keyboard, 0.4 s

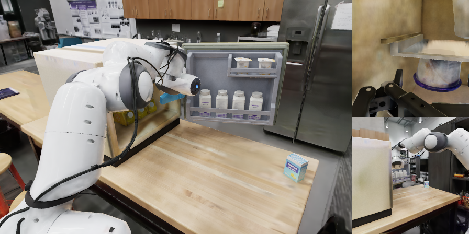R -137 323 1135, -61 8 79, -79 -1 -61, 88. Camera 622, -2 44 90, 100 4 0

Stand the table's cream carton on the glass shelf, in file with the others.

> a3 f1 w11 i1
